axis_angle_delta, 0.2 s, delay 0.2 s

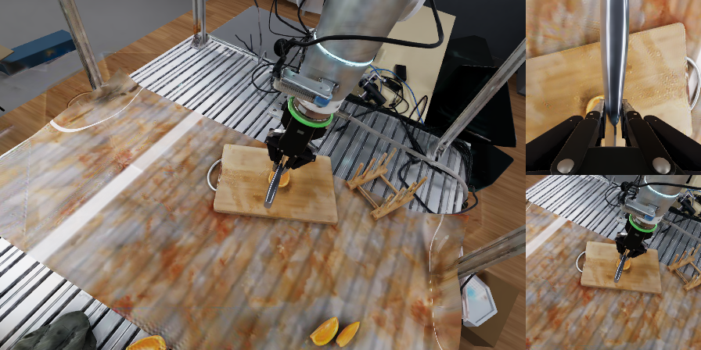R 411 71 141, 4 -14 -99, 22 -96 14, 13. Camera 855 196 693, -57 -21 -79, -49 87 12

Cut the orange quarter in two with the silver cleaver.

position: -0.3 -0.4 -0.9; rotation: -0.27 0.75 -0.61 0.5; gripper: 0.0
